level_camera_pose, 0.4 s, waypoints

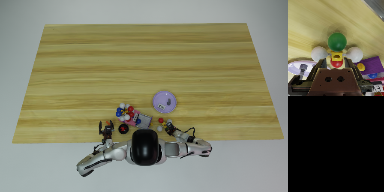R 160 1169 189, -32 82 48, -82 1 -57, 35. L -272 1019 203, -25 25 93, -91 -39 -14, 57. Camera 1230, -2 93 36, 100 2 0
R540792297468582548418501443035 L432755301475525593409461486057

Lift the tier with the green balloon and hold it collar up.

R540793296468583547418500443036 L432755301475525593409461486058
